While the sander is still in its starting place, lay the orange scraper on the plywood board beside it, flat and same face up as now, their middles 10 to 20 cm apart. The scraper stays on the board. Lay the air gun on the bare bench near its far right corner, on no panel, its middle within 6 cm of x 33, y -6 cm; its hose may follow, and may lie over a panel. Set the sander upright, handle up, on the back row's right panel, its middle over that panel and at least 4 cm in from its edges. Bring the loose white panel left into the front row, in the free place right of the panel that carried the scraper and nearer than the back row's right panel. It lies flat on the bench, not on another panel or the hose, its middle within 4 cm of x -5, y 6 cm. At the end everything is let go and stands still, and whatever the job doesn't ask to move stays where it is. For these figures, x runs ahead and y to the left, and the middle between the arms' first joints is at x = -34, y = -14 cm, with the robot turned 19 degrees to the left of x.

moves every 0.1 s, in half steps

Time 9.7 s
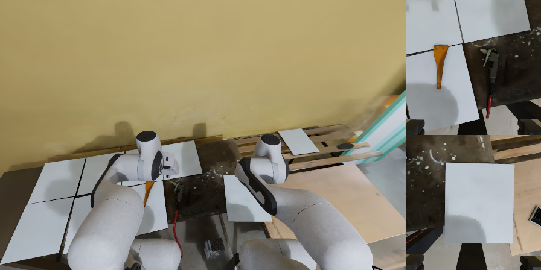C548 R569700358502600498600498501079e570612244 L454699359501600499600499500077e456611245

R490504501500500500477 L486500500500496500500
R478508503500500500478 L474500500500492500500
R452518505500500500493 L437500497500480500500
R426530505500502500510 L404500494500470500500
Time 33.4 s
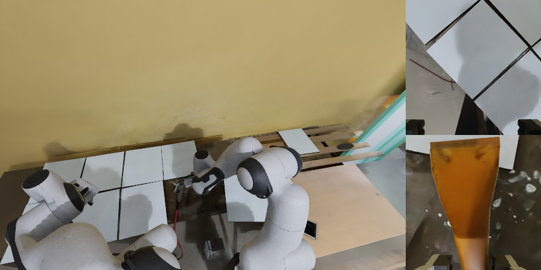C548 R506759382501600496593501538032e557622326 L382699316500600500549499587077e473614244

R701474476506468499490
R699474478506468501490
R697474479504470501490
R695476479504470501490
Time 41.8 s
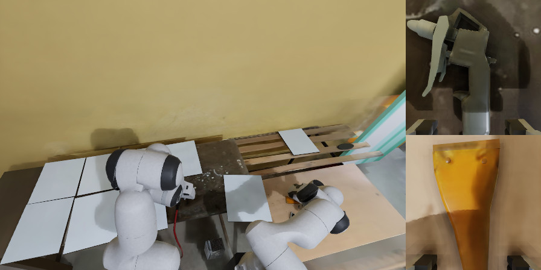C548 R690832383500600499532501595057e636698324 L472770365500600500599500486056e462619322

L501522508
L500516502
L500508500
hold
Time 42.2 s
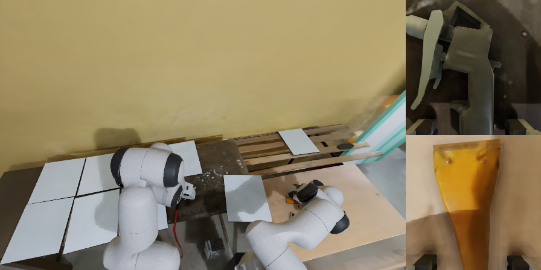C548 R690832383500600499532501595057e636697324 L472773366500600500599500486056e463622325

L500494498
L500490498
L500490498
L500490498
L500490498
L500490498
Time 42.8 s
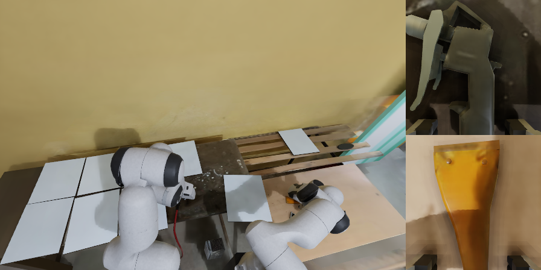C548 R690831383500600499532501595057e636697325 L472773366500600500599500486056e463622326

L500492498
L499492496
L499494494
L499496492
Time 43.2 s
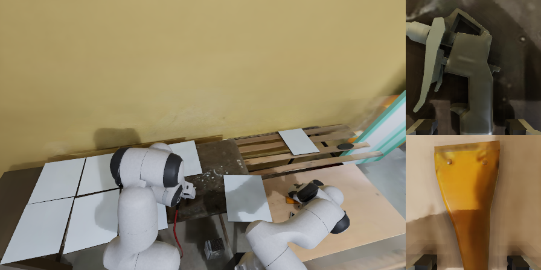C548 R690831383500600499532501595057e636697325 L473772367501600501599499486056e463621325

L499498492
L499500494
hold
hold
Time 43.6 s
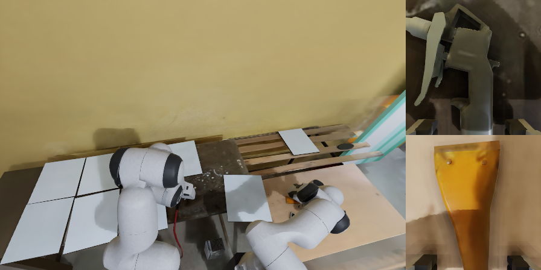C548 R690831383500600499532501595057e636697325 L472772366501600500599500486056e463621325

hold
hold
R500492500 L500500500498500500460
R500480500 L500500500498500500460
R500456500 L500500502498500500460
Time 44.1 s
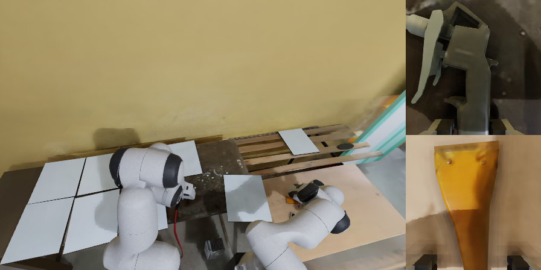C548 R690831383500600499532501595057e636696324 L472772365500600500599500486029e463621324

R498434500 L500500502500500500471
R496402499500500502520 L501500504500500500471
R491380497500500502520 L501500504500500500471
R483350494500496502512 L501490504
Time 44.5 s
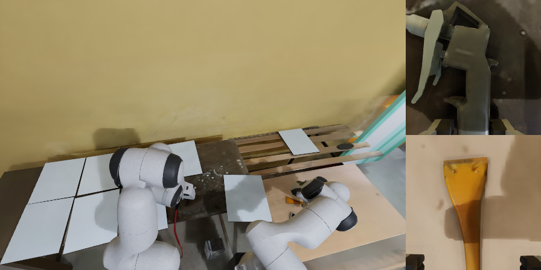C548 R692819384501600500532500595078e637684324 L472772365500600500599500486029e462621324

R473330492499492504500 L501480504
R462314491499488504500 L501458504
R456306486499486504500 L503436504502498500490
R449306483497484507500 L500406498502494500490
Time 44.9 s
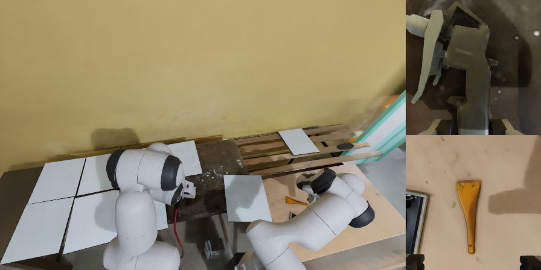C548 R690793385502600501529498596078e634662320 L473768366499600498599500486029e462618319

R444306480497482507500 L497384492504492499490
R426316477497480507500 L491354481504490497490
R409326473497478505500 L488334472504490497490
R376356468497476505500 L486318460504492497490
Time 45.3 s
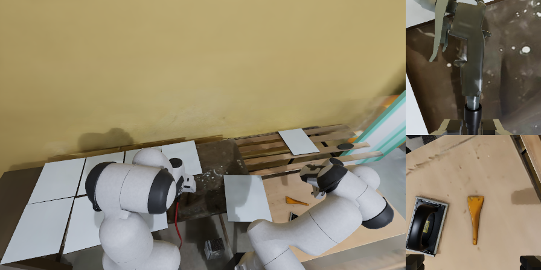C548 R683769383502600500523499597078e628642314 L473753366499600497600501491015e459609303

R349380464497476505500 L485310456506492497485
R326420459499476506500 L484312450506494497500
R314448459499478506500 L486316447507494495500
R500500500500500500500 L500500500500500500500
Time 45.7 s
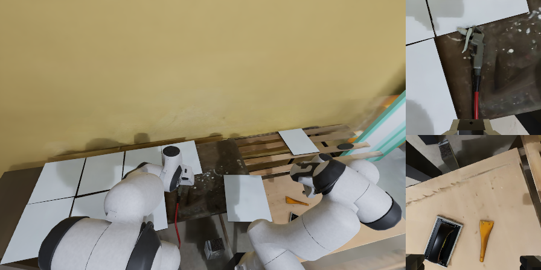C548 R657755378501600498511502599078e614624307 L470721361497600498600503496000e457606265

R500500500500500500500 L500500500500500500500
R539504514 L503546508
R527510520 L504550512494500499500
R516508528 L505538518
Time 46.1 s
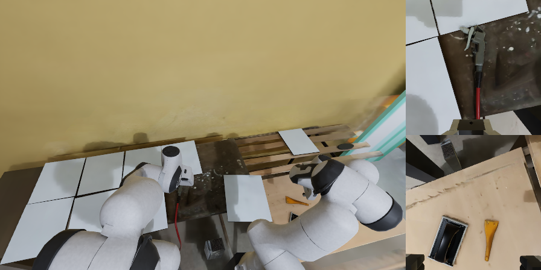C548 R658754375502600497513503599078e611622306 L470721359496600498600504496000e457607261

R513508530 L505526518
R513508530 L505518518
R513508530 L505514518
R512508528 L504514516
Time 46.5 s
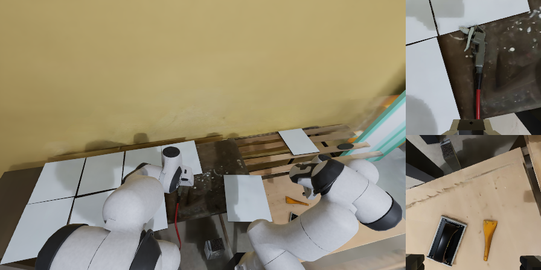C548 R659754376502600498513502599078e612623307 L470723360496600498600504496000e457606263

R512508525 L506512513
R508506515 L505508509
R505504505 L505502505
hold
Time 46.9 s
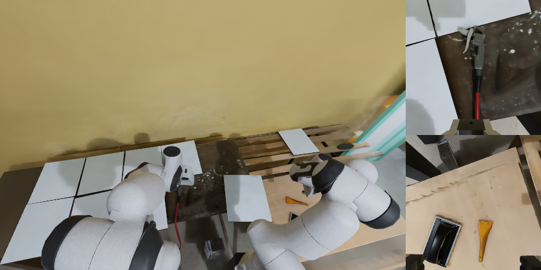C548 R660756379501600499512501599078e614625308 L470725361496600497600504496000e458606267

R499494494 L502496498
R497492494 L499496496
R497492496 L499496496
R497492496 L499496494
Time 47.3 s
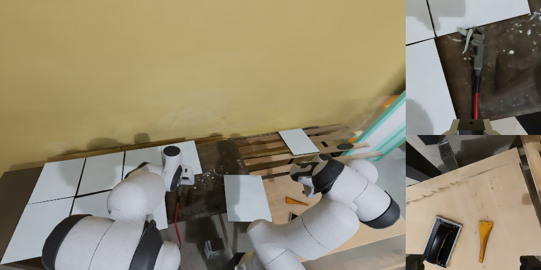C548 R660756379501600498512502599078e614625309 L471725362497600497600503497000e458606267

R497492496 L500508500500504500540
R497492496 L501518504500504498540
R497492496 L502546516500504498540
R497492496 L504572524500506498526
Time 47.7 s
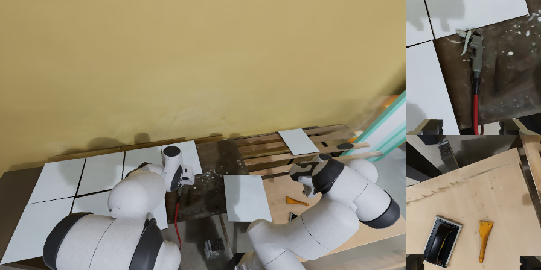C548 R660756379501600498512502599078e614625309 L471725362497600498600503496047e458605268

R497492496 L506612538499506496510
R497494496 L507640547497508496505
R497498496 L508654553495510497500
R495500495 L509658559493510497500
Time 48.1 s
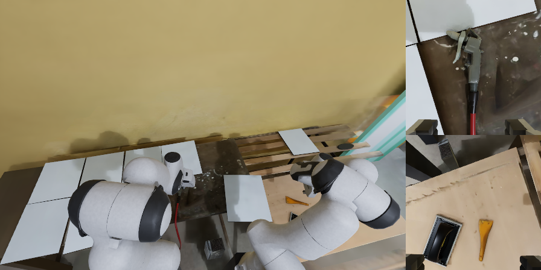C548 R660755379501600498512502599078e613625308 L472742368500600500600500493056e459607291

R495502495 L509646559494510499500
R495502495 L509634557496510499500
R497502496 L505612546498508500500
L501594534
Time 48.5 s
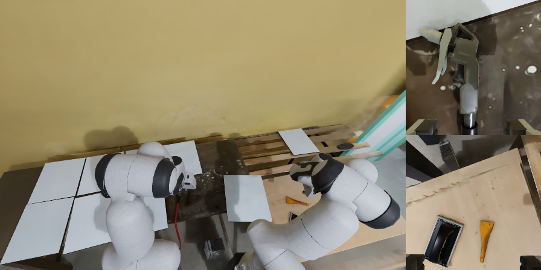C548 R660755379501600498512502599078e613625308 L474761374502600498599497490056e459615315

L499568522
L500550514
L503528510
L505514507
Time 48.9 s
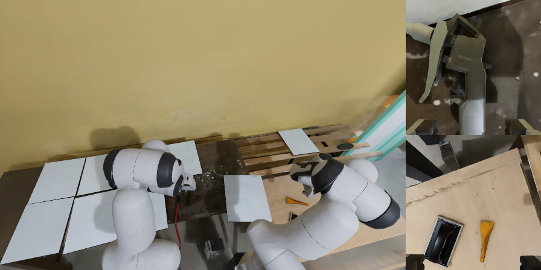C548 R660755378501600498512502599078e613624308 L473768376503600497599497489056e459620324

L505506507
L505504505
L503504504
L503504504
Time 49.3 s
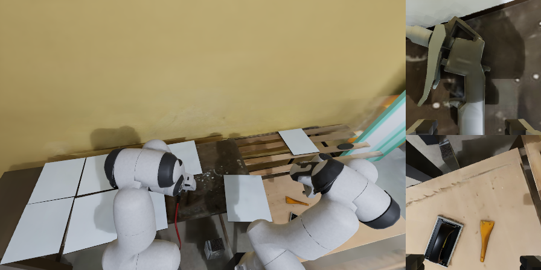C548 R660755378501600498512502599078e613624308 L473768376502600498599498488056e459620324

L502504502
L502504502
hold
hold
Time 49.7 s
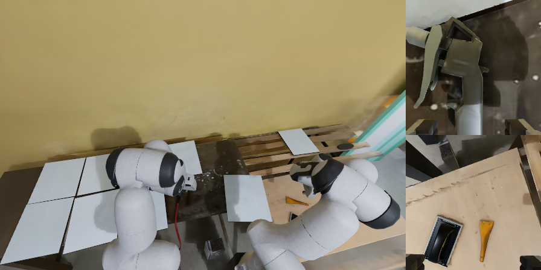C548 R660755378501600498512502599078e613624308 L474769376501600498599499488056e460621324

hold
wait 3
L498506498
L495512497
L493518495502502500500
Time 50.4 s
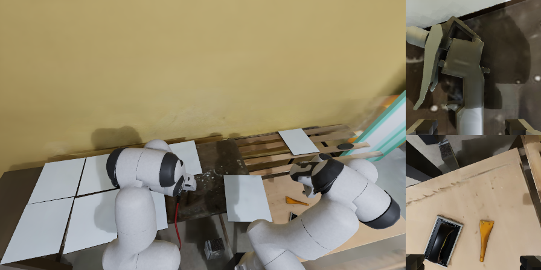C548 R660755378501600498512502599078e613624308 L474769376501600498599499488056e460621325

L491522493
L493522493
L495518493
L497510494
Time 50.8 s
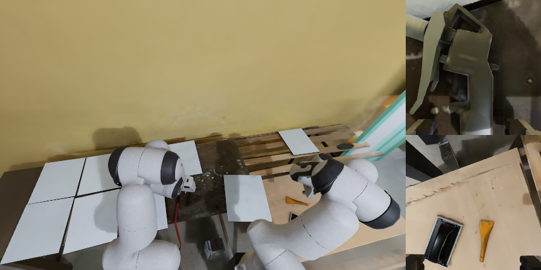C548 R660755378501600498512502599078e613624308 L472772376501600499599499488056e460623328

L499504496
hold
hold
hold
L500498498502502502460
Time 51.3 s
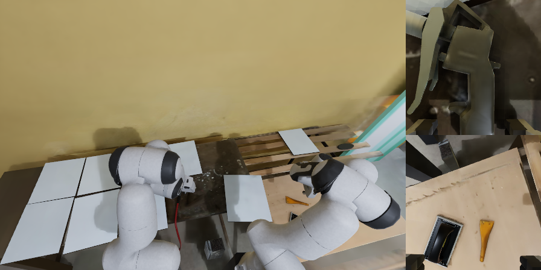C548 R660755378501600498512502599078e613624308 L472773376501600499599499488048e460623328

L500498498502502502460
L502498498502500500460
L501498496500500500469
L499498496500498500469
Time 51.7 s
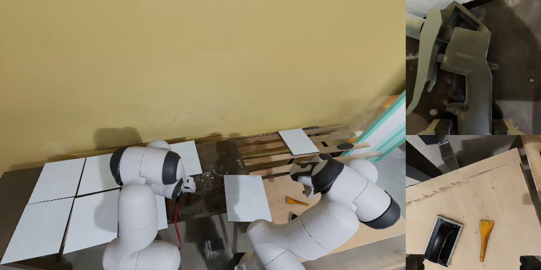C548 R660755378501600498512502599078e613624308 L472773376500600500599500487031e461623328

L499498496500498500469
hold
hold
hold
hold
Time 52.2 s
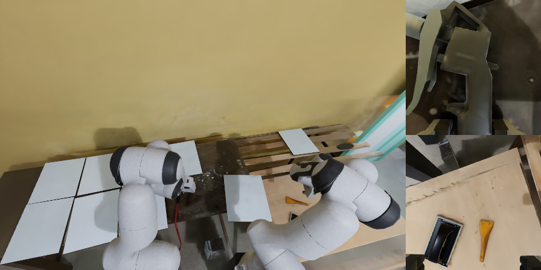C548 R660755378501600498512502599078e613624308 L472773376500600500599499488031e461623328

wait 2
R488500500 L500490498
R477500497 L500480498
R452500493500496500500 L499460496
R429498488500494500500 L499442496500498500490
R398494483500492500500 L499414492
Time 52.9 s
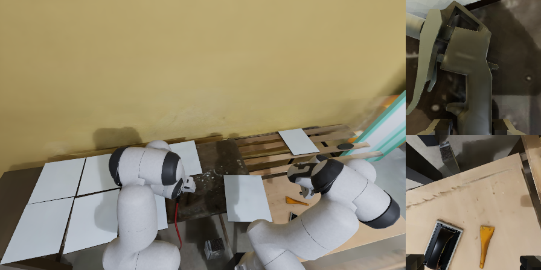C548 R656757378500600499511501599078e613624308 L472772375500600500599500488031e461623327

R375488476500490498500 L499390490500496500490
R354482469500490498500 L495366482500492498490
R341478465500490498500 L492348475500492498490
R349490464499490496500 L488332461500494500490
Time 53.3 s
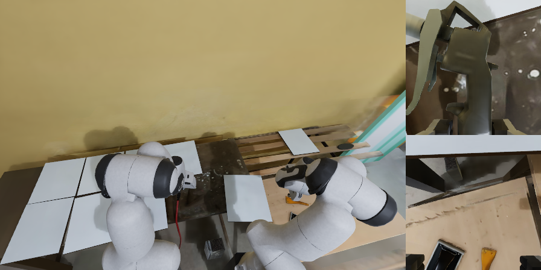C548 R634758375498600500503500600078e606620308 L473756374501600500600499492031e459613310

R361502464499490496500 L484322450500496500490
R397524471499492496500 L483318440
R426542479499496496500 L484316434502498500490
R462550488 L486318431504498497490
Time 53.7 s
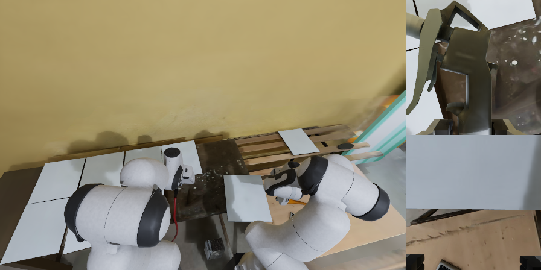C548 R617761371499600500500500600078e600618309 L471732368499600499600501496031e458606281

R483556494 L490320431504496497490
R494552503 L494328432
R499548506 L496332434503498495490
R499540510 L499350439503498495490
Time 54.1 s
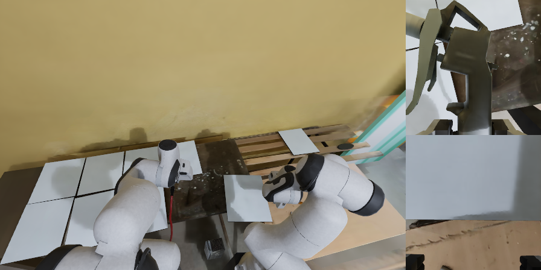C548 R615767368499600500500500600078e601620313 L469709359498600500600502499031e457609252

R502530516 L502362445503498493490
R505522518 L504382457501498494490
R505516519 L507398467501498494490
R505514518 L511420476499498494490
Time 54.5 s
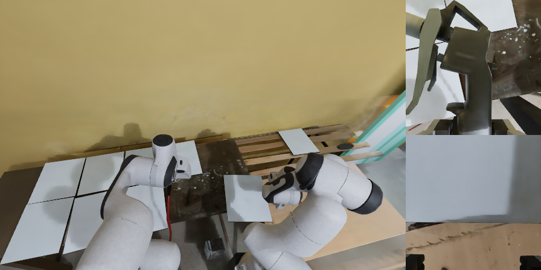C548 R615768368498600500500500600078e602621314 L468694353498600501600502501031e456616237

R505514518 L511438482499500494490
R505514518 L512456488497500494490
R504514516 L511468490497500494490
R503512510 L511474492497500494490
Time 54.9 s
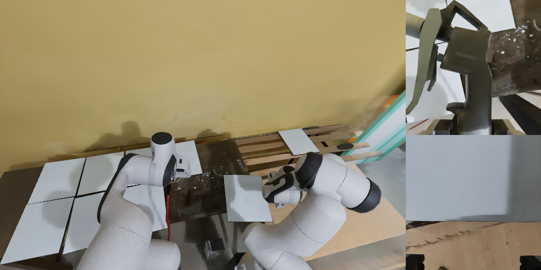C548 R616770370499600500500500600078e603622316 L468691352497600501600502501031e456617234

R503508506 L511474492497500494490
L511474492497500494490
L511474494497500494490
R499494496 L510476497
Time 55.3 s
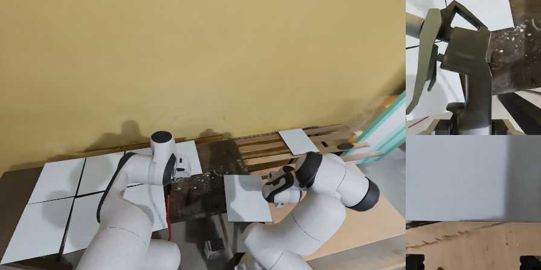C548 R616771371499600500500500600078e604624317 L468689352499600500600501502031e456617234

R499494496 L506482497
R499494496 L504492497
R499494496
R499494496
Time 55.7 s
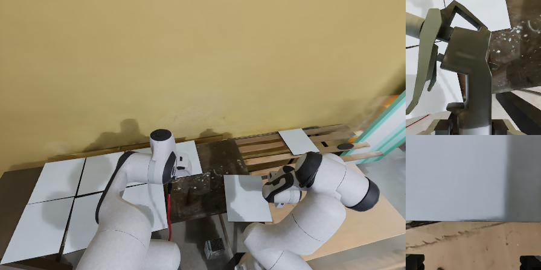C548 R616771371499600500500500600078e604624317 L469687352500600500600500502031e456618233

R499494496 L498504498
R499494496 L498504498
R499494496 L498504498
R499494496 L498504500
R499494496 L498504500
R499494496 L498504500
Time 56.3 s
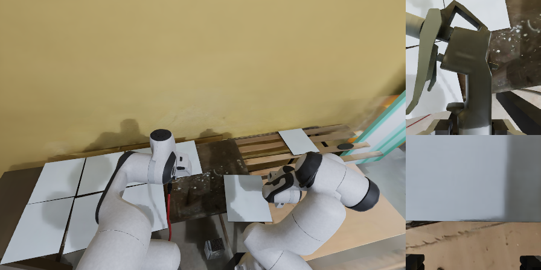C548 R616771371499600500500500600078e604624317 L469687351500600500600500501031e456618233

R499494496 L498504500
R499494496
R497496496
R497496496
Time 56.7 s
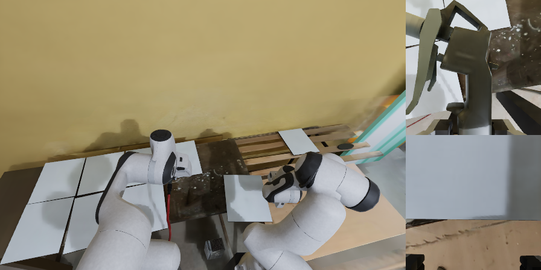C548 R616770371500600500500500600078e603623317 L469688351500600500600500501031e456618233

R497498496
hold
hold
hold
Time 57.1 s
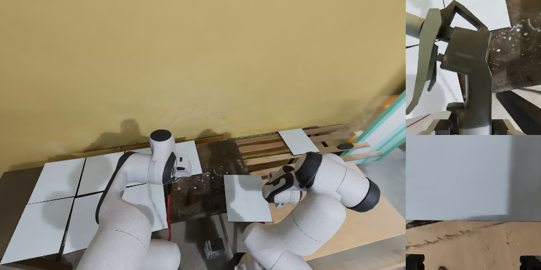C548 R616770370500600500500500600078e603623316 L469688351500600500600500501031e456618233

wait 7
R500508502
R500514502
R500514502
R500514502
R500514502
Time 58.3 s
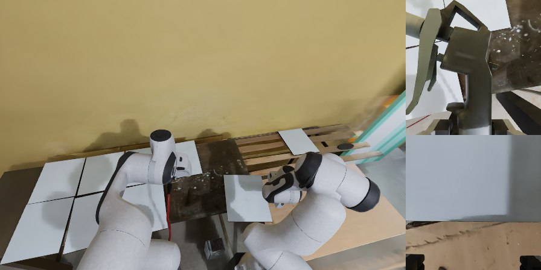C548 R616770370500600500500500600078e603623316 L469688352500600500600500501031e456618233

R500514502
R500514502
R500514502
R501512504
